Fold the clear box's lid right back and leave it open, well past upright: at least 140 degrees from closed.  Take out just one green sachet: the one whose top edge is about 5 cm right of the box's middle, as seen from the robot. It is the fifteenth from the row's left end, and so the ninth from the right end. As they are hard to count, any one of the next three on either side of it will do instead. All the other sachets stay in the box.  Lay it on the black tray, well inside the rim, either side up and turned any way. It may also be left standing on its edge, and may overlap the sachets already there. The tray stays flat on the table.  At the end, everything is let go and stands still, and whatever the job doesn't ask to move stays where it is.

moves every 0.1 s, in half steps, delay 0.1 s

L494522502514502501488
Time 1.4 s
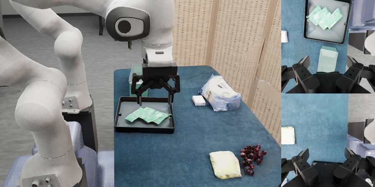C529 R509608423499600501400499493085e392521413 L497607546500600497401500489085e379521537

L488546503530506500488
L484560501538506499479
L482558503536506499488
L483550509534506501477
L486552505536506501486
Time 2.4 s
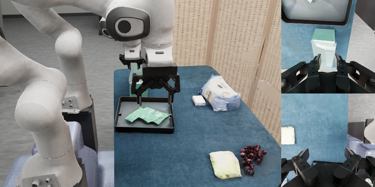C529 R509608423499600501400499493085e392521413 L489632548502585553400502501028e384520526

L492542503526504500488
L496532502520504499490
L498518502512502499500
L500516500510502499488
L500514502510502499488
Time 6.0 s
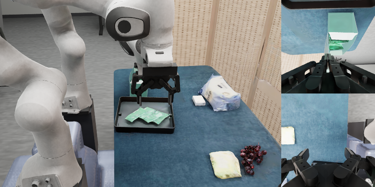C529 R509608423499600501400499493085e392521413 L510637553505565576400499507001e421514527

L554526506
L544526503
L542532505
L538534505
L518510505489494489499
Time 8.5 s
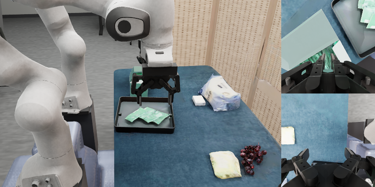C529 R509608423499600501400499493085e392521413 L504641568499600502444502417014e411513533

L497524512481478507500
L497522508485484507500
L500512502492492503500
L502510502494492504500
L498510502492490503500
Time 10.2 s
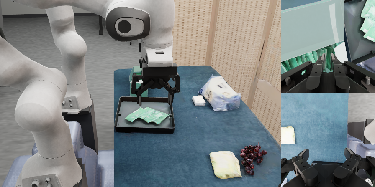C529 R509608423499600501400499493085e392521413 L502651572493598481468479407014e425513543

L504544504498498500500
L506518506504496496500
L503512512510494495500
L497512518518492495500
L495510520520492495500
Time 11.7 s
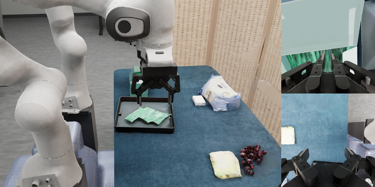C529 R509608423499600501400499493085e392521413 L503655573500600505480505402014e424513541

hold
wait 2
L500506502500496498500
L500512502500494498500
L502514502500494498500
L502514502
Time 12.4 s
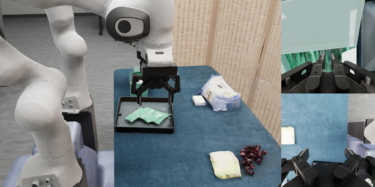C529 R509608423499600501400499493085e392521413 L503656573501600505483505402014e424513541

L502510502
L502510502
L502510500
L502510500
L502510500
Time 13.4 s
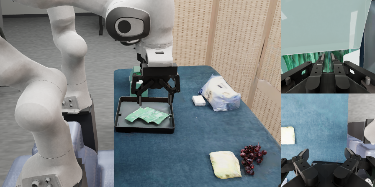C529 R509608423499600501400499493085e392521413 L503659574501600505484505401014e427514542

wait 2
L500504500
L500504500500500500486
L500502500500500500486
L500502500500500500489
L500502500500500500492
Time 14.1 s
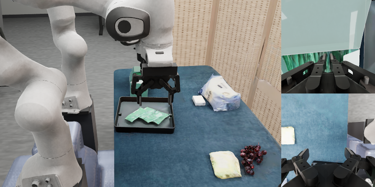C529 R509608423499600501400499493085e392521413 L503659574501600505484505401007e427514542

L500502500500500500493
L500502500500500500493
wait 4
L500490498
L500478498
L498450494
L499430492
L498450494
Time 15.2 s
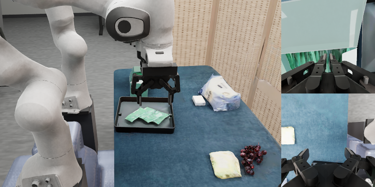C529 R509608423499600501400499493085e392521413 L503653573501600505484506401007e424513540

L498482498
L500506500
hold
L502494500
L500494500
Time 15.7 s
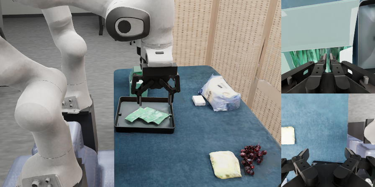C529 R509608423499600501400499493085e392521413 L503650573501600505484505401007e418513537

hold
hold
hold
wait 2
L500454494
L501408490
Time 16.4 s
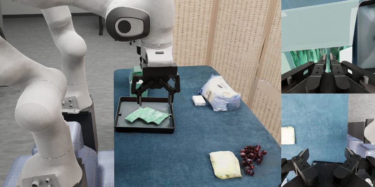C529 R509608423499600501400499493085e392521413 L503648573501600505484505401007e416513536

L500386478498500502493
L498406472494502502493
L504464452479504507493
L507492436467506510493
L509510426463508511493
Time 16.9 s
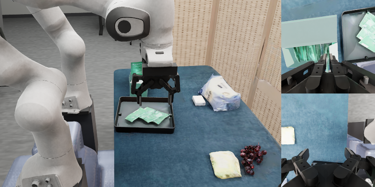C529 R509608423499600501400499493085e392521413 L503629564499600496482496402007e402515530

L515510431467508510493
L509506455479506507493
L508506452477504506493
L506506442471506508493
L508508450477506508493
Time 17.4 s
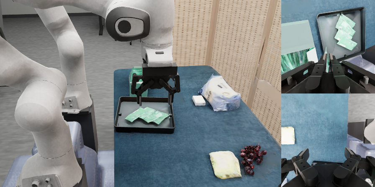C529 R509608423499600501400499493085e392521413 L504631548491595470477469408007e409513536

L513510455477504508493
L508510442469506508493
L507510456477504506493
L511516461479504507493
L508512446471506508493
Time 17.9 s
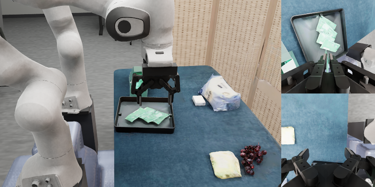C529 R509608423499600501400499493085e392521413 L506633535483585451476448418007e421513540

L509528434471506510493
L514540441479506507493
L510534443484504505493
L507524456488502503493
L506524470490502503493
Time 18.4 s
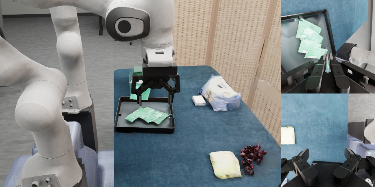C529 R509608423499600501400499493085e392521413 L507641518475571435476430433007e435515543

L508522475492502503493
L506524474492502503493
L506520478494502502493
L505514484494500502493
L505512488496500502493
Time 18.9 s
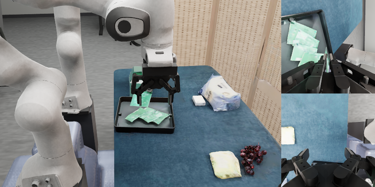C529 R509608423499600501400499493085e392521413 L508645513473566430476425438007e442517544

L505512488496502502493
L503512488496502502493
L503510488
L503510490496500502493
L502508494
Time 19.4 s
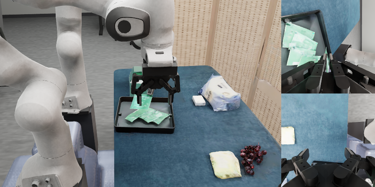C529 R509608423499600501400499493085e392521413 L508647510472564428476423441007e445519544

L502506498
hold
hold
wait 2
L502520500
L502534500
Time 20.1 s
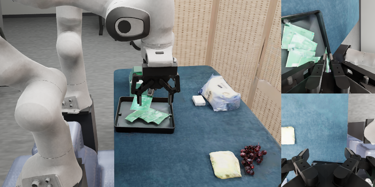C529 R509608423499600501400499493085e392521413 L509648509472563428477422441007e447519544

L500540500
L502528500
L502518500
L502510500
L500512500
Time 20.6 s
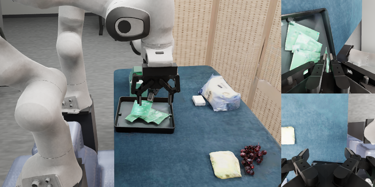C529 R509608423499600501400499493085e392521413 L509655509471563428477422441007e452522546

L502512500
L502516500
L502516498
L502514500
L502506500
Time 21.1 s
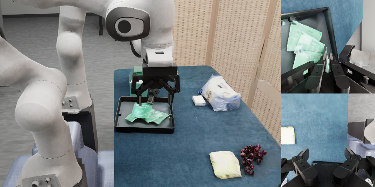C529 R509608423499600501400499493085e392521413 L509659509471563428477422441007e455523546

L500504500
hold
hold
L500502500500500500514
L500502500500500500514
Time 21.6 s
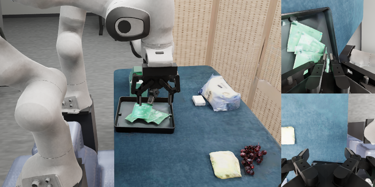C529 R509608423499600501400499493085e392521413 L509659509471563428477422442007e455523546

L500502500500500500513
hold
hold
hold
hold
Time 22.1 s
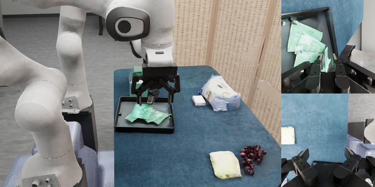C529 R509608423499600501400499493085e392521413 L509659509471563428477422442021e455523546

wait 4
L505486510500500500508
L508472523500500500508
L510450529500500500521
L506440527500502500514
L505422518502502502532
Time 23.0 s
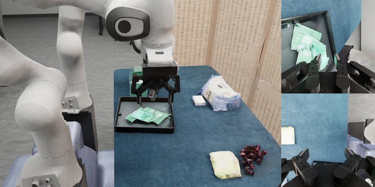C529 R509608423499600501400499493085e392521413 L511651514472563427476422442041e450521546

L505410516502500502523
L503402518502500500540
L501404518500500500535
L499448510500502502526
L500486504500502502517
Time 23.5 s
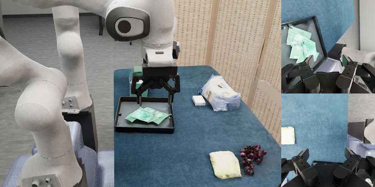C529 R509608423499600501400499493085e392521413 L512630517472563428476422442072e438516544

L498512500502500502508
L500506500
hold
hold
hold
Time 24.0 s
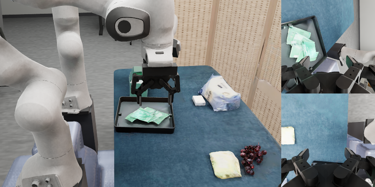C529 R509608423499600501400499493085e392521413 L512629517471563428477422441085e437516544

hold
hold
hold
hold
hold
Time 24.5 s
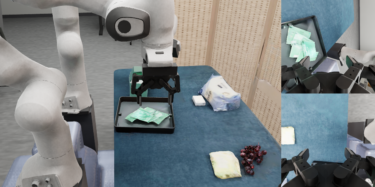C529 R509608423499600501400499493085e392521413 L512630517471563428477422441085e437516544

hold
hold
hold
hold
hold
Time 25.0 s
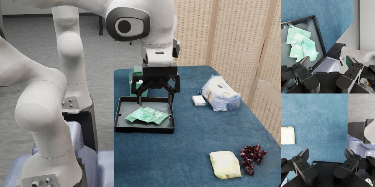C529 R509608423499600501400499493085e392521413 L512630518471563428477423441085e437516544

hold
hold
hold
hold
hold
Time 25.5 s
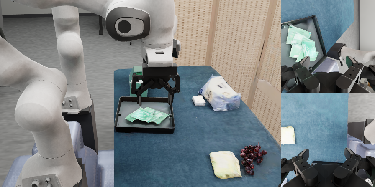C529 R509608423499600501400499493085e392521413 L512630518471563428477423441085e437516544

done
